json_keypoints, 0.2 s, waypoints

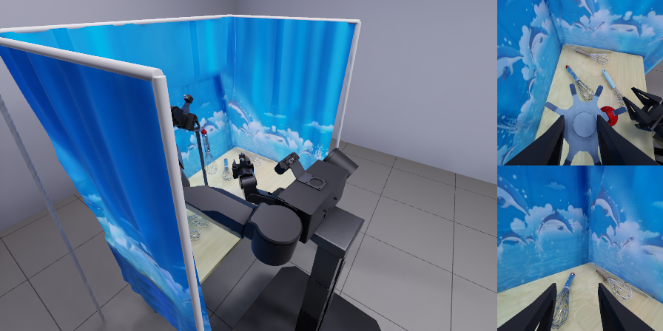R 580 -172 211, 83 -55 10, -56 -82 9, 42. L 715 -34 407, 17 -75 -64, -97 -24 3, 34. Base. Camera -109 569 871, 53 -63 -56, -76 -64 0
{"right": {"points": [480.9, -105.4, 198.6, 597.6, -146.1, 208.2, 562.8, -197.3, 213.7]}, "left": {"points": [695.4, 55.7, 483.5, 689.4, -41.0, 407.7, 741.4, -28.0, 406.0]}, "base": [0.0, 0.0, 0.000]}

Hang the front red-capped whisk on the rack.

{"right": {"points": [489.4, -121.1, 193.2, 607.3, -159.6, 191.2, 573.5, -212.2, 193.2]}, "left": {"points": [691.6, 52.7, 486.8, 689.4, -45.1, 411.7, 744.1, -27.5, 409.1]}}
